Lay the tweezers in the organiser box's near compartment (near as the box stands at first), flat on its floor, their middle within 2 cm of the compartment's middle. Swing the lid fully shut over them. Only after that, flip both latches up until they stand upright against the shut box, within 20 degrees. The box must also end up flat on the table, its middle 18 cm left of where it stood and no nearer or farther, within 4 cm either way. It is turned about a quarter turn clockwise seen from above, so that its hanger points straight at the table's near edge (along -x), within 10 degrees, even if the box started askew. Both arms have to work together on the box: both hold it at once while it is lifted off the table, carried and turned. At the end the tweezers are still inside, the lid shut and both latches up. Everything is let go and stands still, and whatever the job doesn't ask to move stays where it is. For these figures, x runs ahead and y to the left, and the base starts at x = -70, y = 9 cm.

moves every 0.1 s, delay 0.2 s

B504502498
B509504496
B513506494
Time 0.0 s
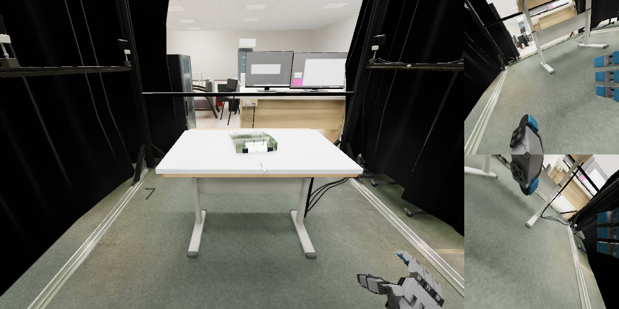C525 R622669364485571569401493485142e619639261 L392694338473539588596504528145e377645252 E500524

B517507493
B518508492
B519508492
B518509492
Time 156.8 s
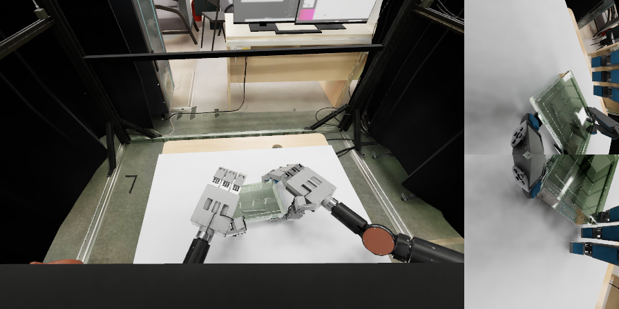C550 R545668332495600496507496400101e644624256 L499658320496598518481482597138e409631246 E500550

hold
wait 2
L498500499
L497500498
L497501497
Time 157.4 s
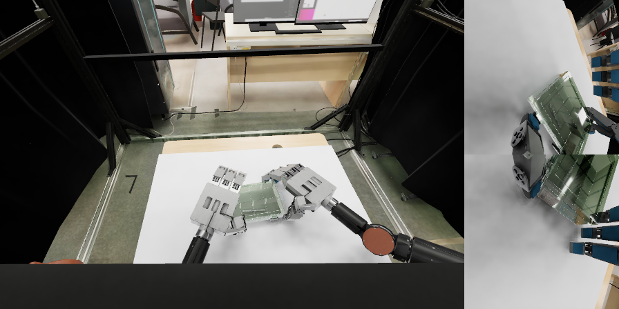C550 R545668332495600496507496400101e644624256 L499658320496598518481482597138e408631245 E500550

L498500497
L498500498
L498500498
L498500499
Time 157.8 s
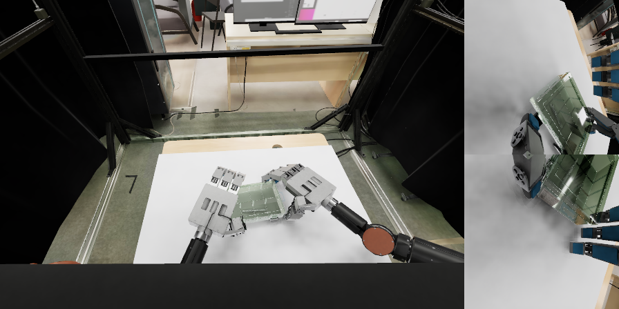C550 R545668332495600496507496400101e644624256 L498658319496598518481482597138e407631245 E500550

L499501499
L499502498
L499502498
L499502498
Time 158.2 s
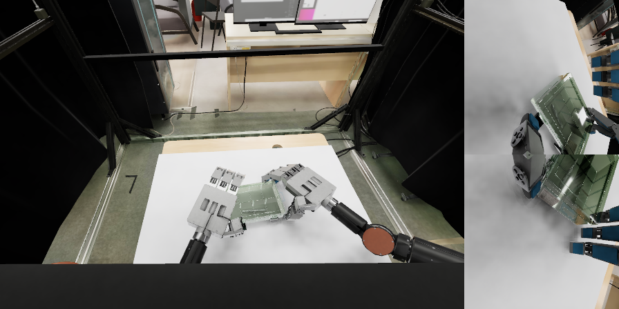C550 R545668332495600496507496400101e644624256 L497658318496598518481482597138e407631244 E500550

L499502498
L498502498
L498502498
L499501498
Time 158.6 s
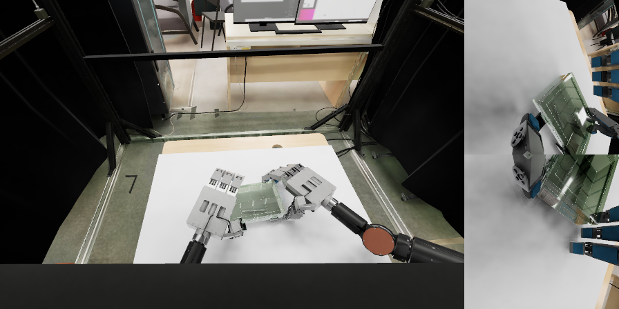C550 R545668332495600496507496400101e644624256 L497658318496598518481482597138e406631244 E500550

L499501499
hold
hold
hold
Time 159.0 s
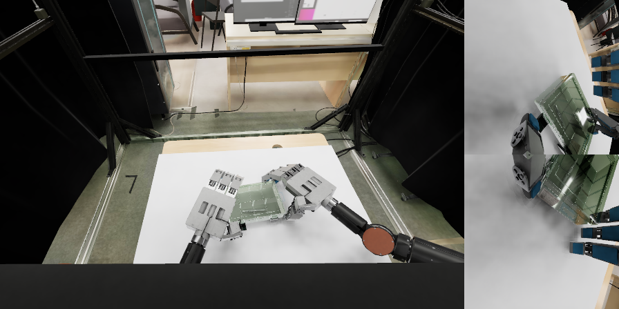C550 R545668332495600496507496400101e644624256 L496659317496598518481482597138e406632244 E500550

hold
L503506498
L505511497500500499500
L504508498
L505507501
L509509502
L509508502
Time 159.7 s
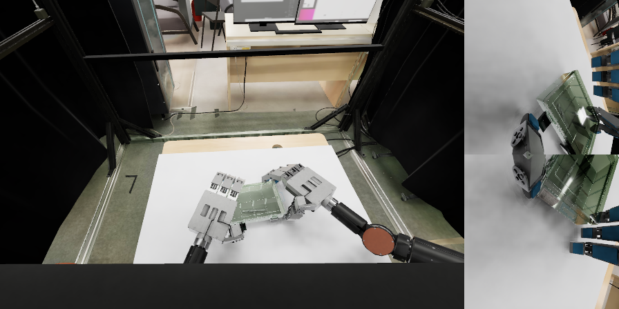C550 R545668332495600496507496400101e644624256 L498662316497598518481482597138e408631244 E500550

L509505502
L510504503
L510503504
L505501502
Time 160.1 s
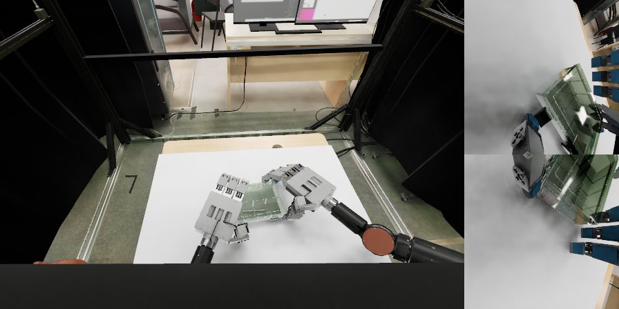C550 R545668332495600496507496400101e644624256 L503665318497598518481482597138e412629246 E500550

L502500503
L501500505
L500497504e502500496
L500495501e501501493
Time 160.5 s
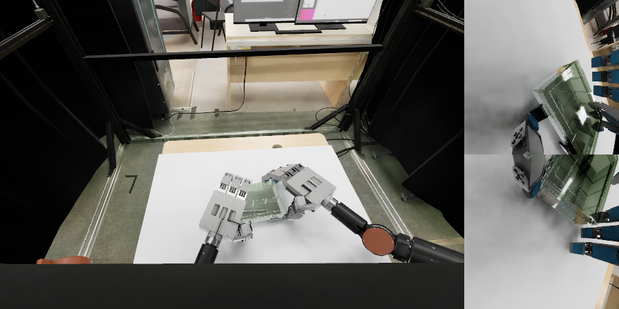C550 R545668332495600496507496400101e644624256 L504665319497598518481482597140e414629246 E500550

L499494501
L500492501
L500493502
L499493504
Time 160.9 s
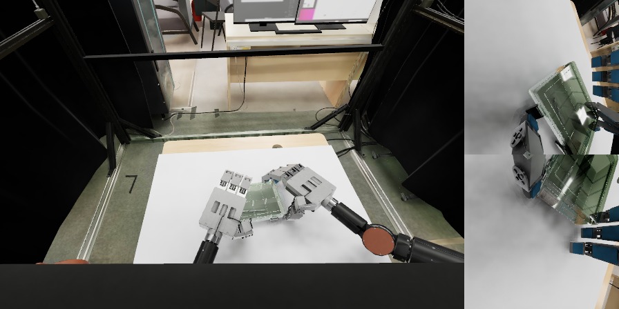C550 R545668332495600496507496400101e644624256 L504662320497598518481482597139e414629245 E500550

L498494506
L499495506
L499497505
L499498503
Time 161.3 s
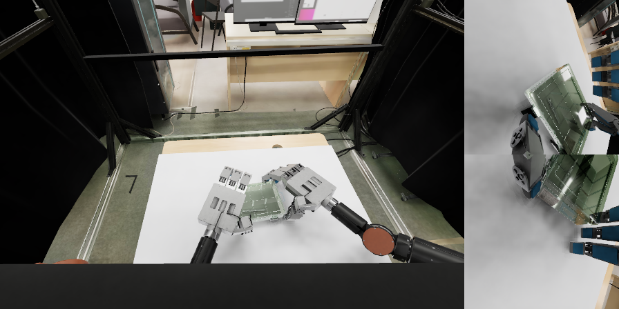C550 R545668332495600496507496400101e644624256 L504659322497598518481482597139e414629246 E500550

L500499502
L500500502
L500500502
hold
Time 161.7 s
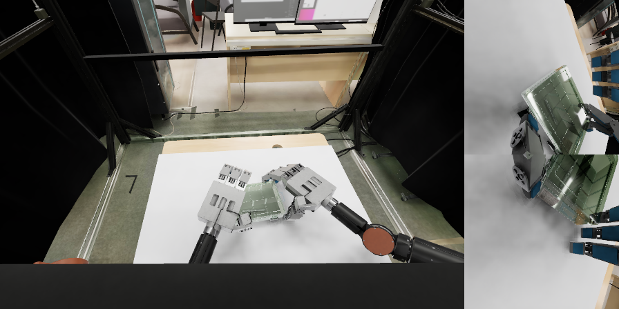C550 R545668332495600496507496400101e644624256 L504658323497598518481482597139e414629246 E500550

hold
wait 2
L495500497
L490499494
L490499493
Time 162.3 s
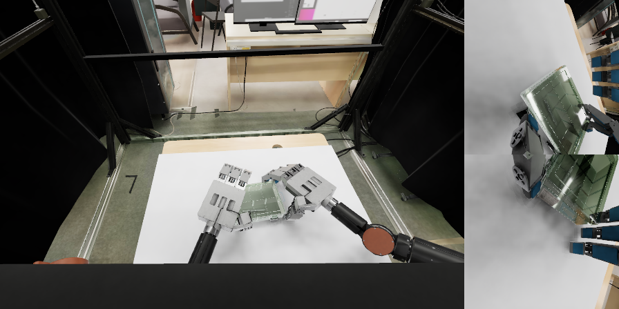C550 R545668332495600496507496400101e644624256 L503658323497598518481482597139e413629246 E500550

L492500494
L493502497
L493504499
L493504499
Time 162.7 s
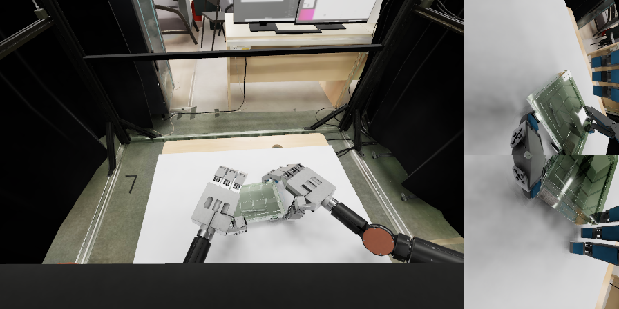C550 R545668332495600496507496400101e644624256 L499658320497598518481482597139e409631244 E500550

L494503499
L495503499
L495503499
L497504500
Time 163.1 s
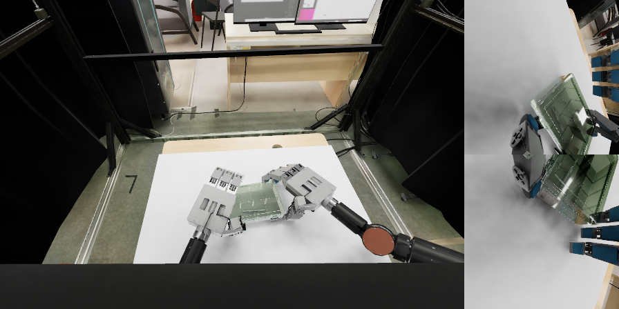C550 R545668332495600496507496400101e644624256 L496660320497598518481482597139e407632244 E500550

L500504500
L500504500
L500504500
L500504501
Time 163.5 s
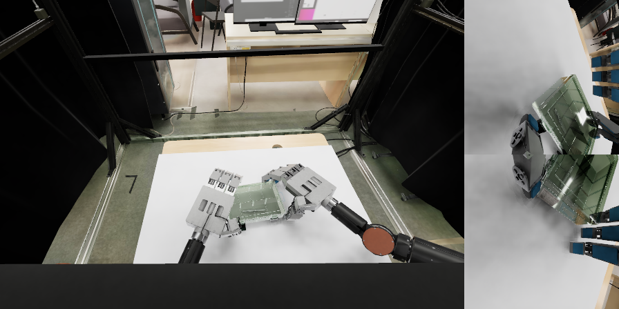C550 R545668332495600496507496400101e644624256 L496661320497598518481482597139e406632244 E500550

L500504501
L501503500
L501502500
L500502500
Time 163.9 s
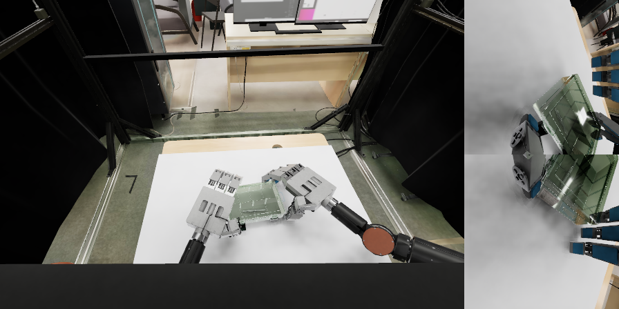C550 R545668332495600496507496400101e644624256 L496663320497598518481482597139e406632244 E500550

L500502500
L500503500
L500503501
L500502501
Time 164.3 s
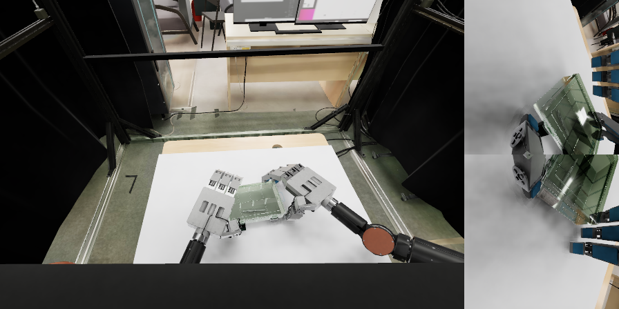C550 R545668332495600496507496400101e644624256 L496664320497598518481482597139e406631245 E500550

L500502500
L501502500
L501502500
L500503500
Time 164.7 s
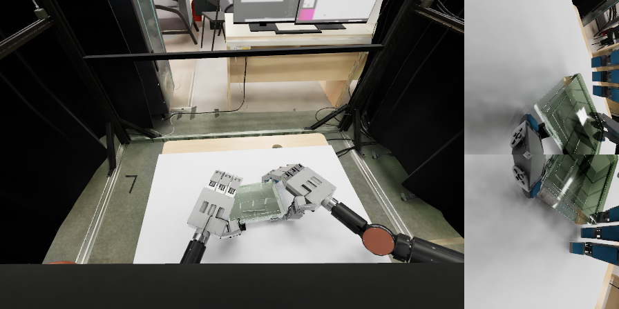C550 R545668332495600496507496400101e644624256 L496665320497598518481482597139e406631245 E500550

L500503500
hold
hold
hold
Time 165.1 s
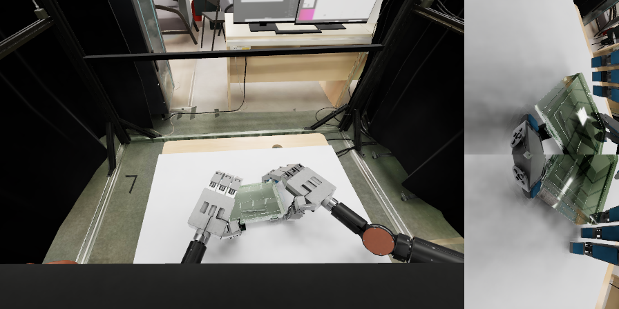C550 R545668332495600496507496400101e644624256 L496666320497598518481482597139e407631245 E500550

hold
L501500500500499501500
L502499501
hold
L501500500
L501501500
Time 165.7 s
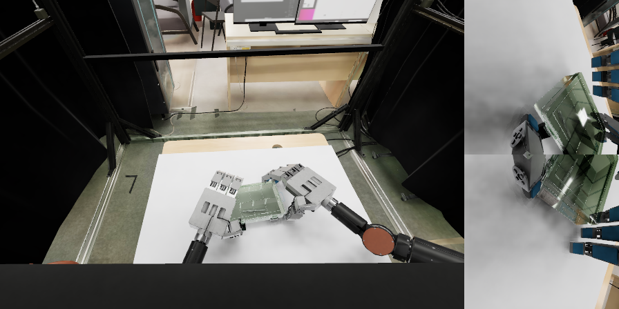C550 R545668332495600496507496400101e644624256 L497665321496598518481482596139e408631245 E500550

L502501500
L502500501
L502500501
L500500500
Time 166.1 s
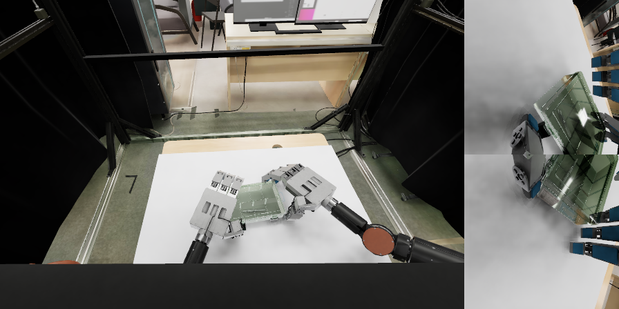C550 R545668332495600496507496400101e644624256 L497666321496598518481482596139e408631245 E500550

L500500500
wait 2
L502500500
L503500501
L503498500
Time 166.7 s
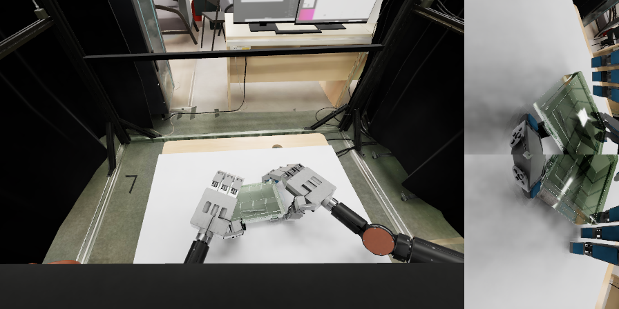C550 R546668332495600496507496400100e644624256 L498666321496598518481482596139e409631245 E500550

L502497498
L501496497
L501495498
L501495499
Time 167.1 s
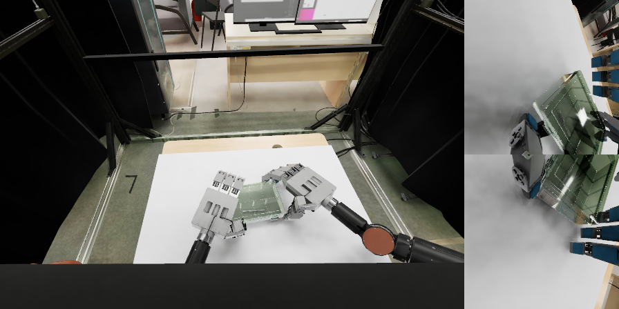C550 R546668332495600496507496400100e644624256 L498664320496598518481482596139e409631245 E500550

L501495499
L501495499
L501495500
L501495500
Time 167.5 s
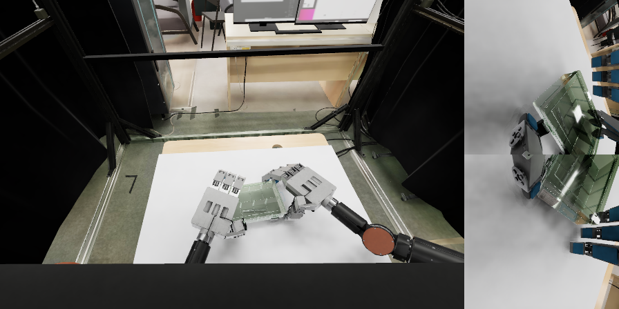C550 R546668332495600496507496400100e644624256 L498663320496598518481482596139e409631244 E500550

L500495501
L500495502
L500496502
L500496502
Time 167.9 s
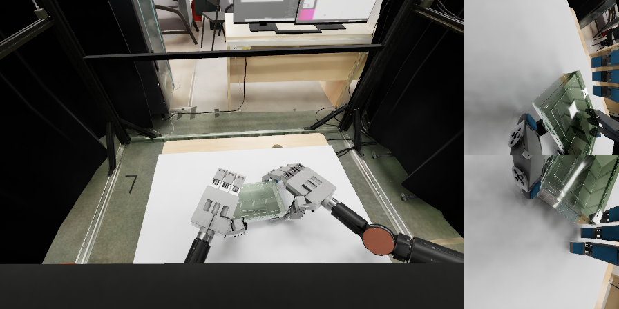C550 R546668332495600496507496400100e644624256 L498661320496598518481482596140e409631244 E500550

L500496503
L500498502
hold
hold
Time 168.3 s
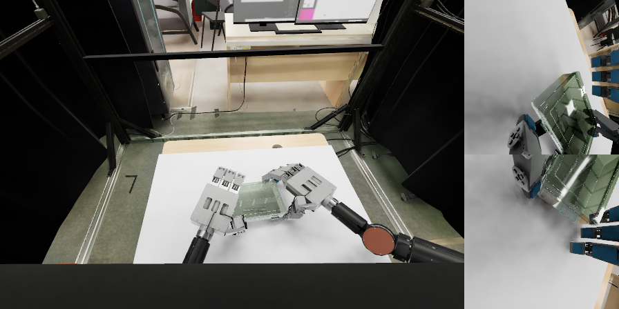C550 R546668332495600496507496400100e644624256 L498660321496598518481482596140e409631244 E500550

hold
L501499499
L501499498
hold
L501499499
L501499498
L500500498
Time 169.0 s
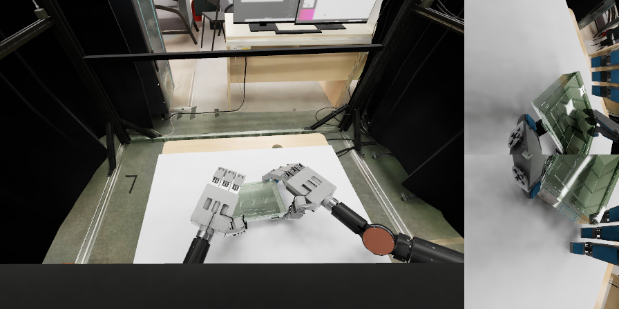C550 R546668332495600496507496400100e644624256 L498660320496598518481482596139e409631244 E500550

L500500498
hold
hold
hold
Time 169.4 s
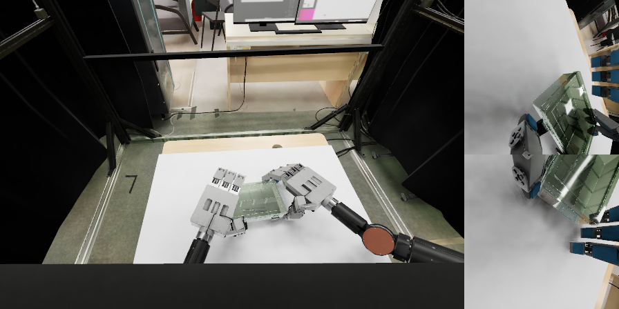C550 R546668332495600496507496400100e644624256 L498660320496598518481482596138e409631243 E500550

hold
L501499499
hold
L501500498
L501500498
L501500498
hold
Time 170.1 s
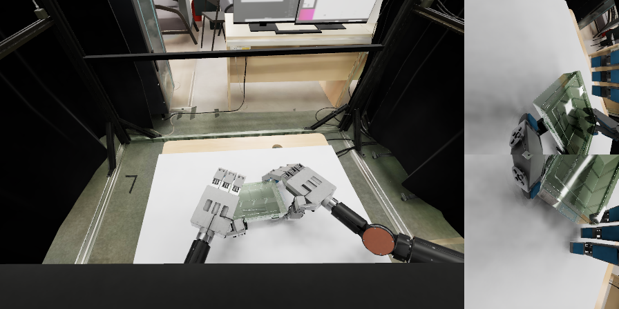C550 R546668332495600496507496400100e644624256 L499659319496598518481482596138e409631243 E500550

hold
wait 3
L500500498
L500500497
L501500498
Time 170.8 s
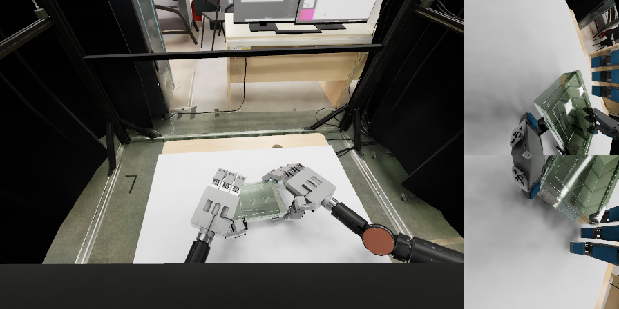C550 R546668332495600496507496400100e644624256 L499660318496598518481482596137e410631243 E500550

L501500498
hold
hold
hold
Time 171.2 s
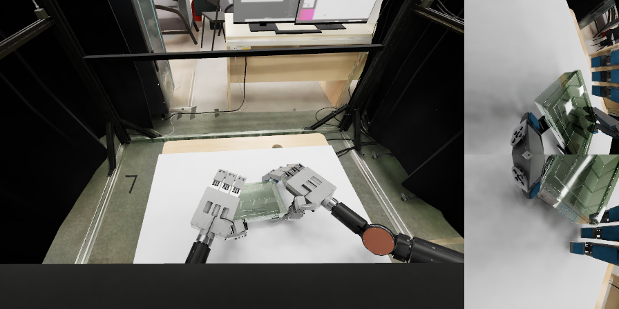C550 R546668332495600496507496400100e644625256 L499659318496598518481482596136e410631242 E500550

hold
R500500499500500499500
R500500499500500498500 L500500500
R499500500500500498500
R499500500500500498500 L499500500
R499499499500500498500
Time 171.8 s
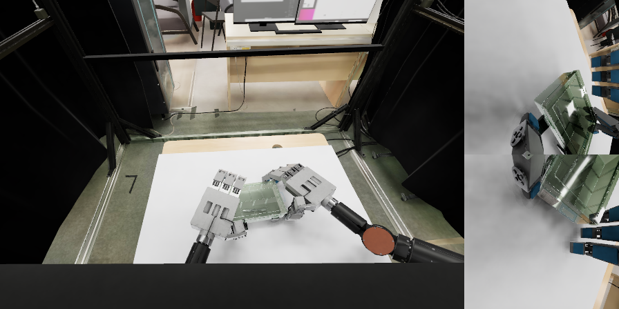C550 R546668332498600496507496400100e643625255 L499659318496598518481482596137e409631242 E500550

R499499499501500498500
L500500501
R499500500500500498500 L499500502
hold
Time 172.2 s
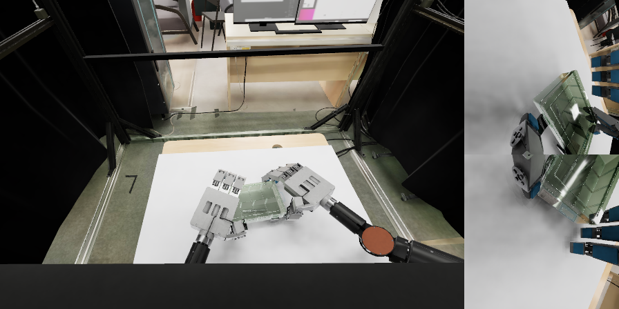C550 R546668332502600498507497400100e642626254 L499660318496598518481482596137e409631242 E500550

hold
hold
hold
hold
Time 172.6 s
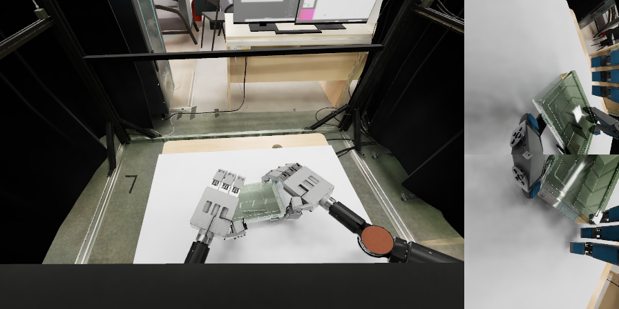C550 R546668332503600497507497400100e641627253 L498660318496598518481482596137e409631242 E500550

R499500499500500499500 L500500501
R499500499500500498500 L500500502
R499500499500500498500 L500500502
L500499502
R499500499500500499500 L499499502
hold
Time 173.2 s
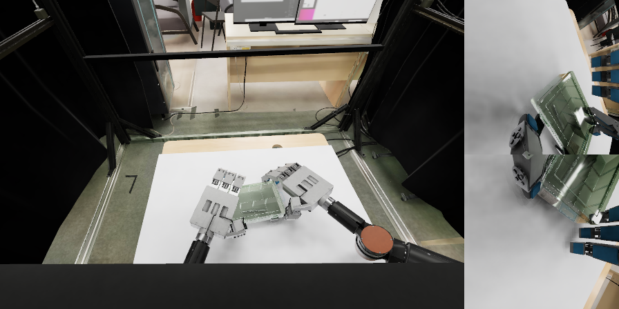C550 R546668332506600498506498400098e640627253 L498659319496598518481482596139e409631243 E500550

L500499501
L500498502
L500498502
L500499502
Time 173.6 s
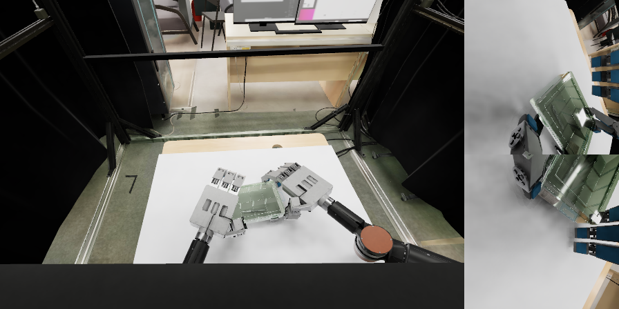C550 R546668332507600498506498400098e640627253 L498659319496598518481482596139e409631243 E500550

hold
hold
hold
hold
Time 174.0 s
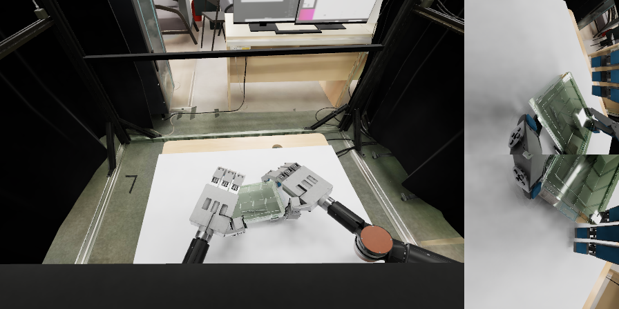C550 R546668332507600498506498400098e640627253 L498659320496598518481482596139e408631243 E500550

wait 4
L497499498
L495499496500501500500
L498502493
L501503490
L506504493
L509504498
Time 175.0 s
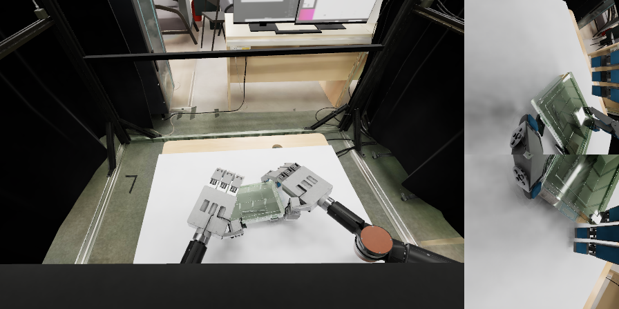C550 R545667332506600498506498400098e640627253 L497659317496598518482482597138e408631242 E500550

L508502500
L507501501
L507501502
L507501502
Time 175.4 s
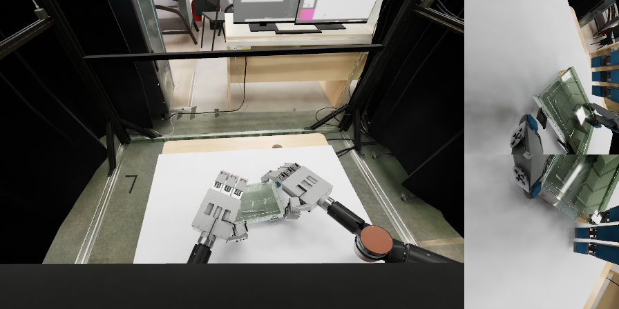C550 R545667332506600498506498400098e640627253 L501660317497598518482482597138e411631242 E500550

L507500502
L505500502
L503500503
L501499505
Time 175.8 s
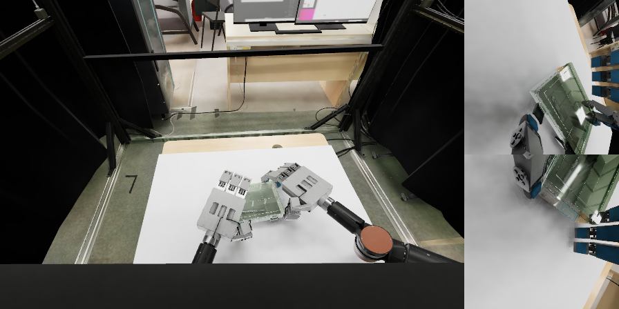C550 R545667332506600498506498400098e640627253 L504660317497598518482482597138e413630243 E500550

L500499505
L500500504
L500499503
L499499503
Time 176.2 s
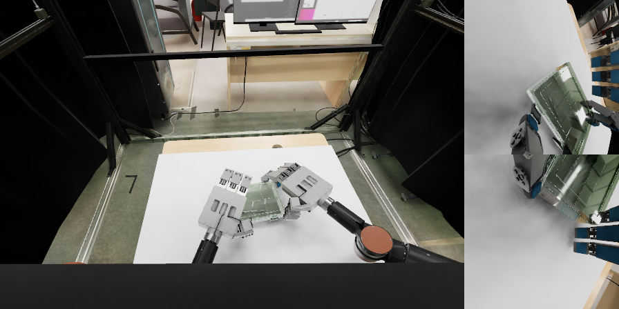C550 R545667332506600498506498400098e640627253 L504660319497598518482482597138e414629244 E500550

L499499503
L499499503
L500499503
L500499503
